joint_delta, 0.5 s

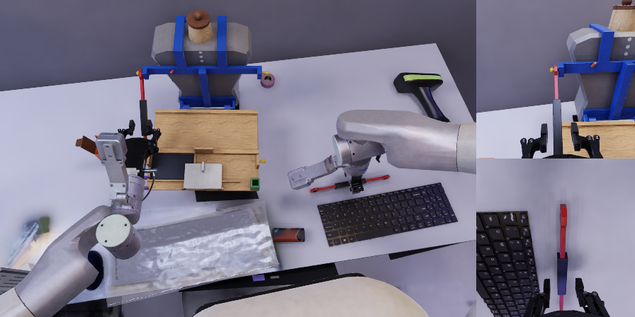R joints 99 53 -132 -109 21 55 48, 332 -318 43, -1 -26 -97, 100 -3 0, 35. L joints -38 60 71 -117 -62 -6 43, 516 165 195, 97 -20 -16, -21 -98 0, 32. Camera 124 29 848, 38 -9 -92, -22 -98 0

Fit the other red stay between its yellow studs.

R439511532523470488491465 L500500500500500500500501
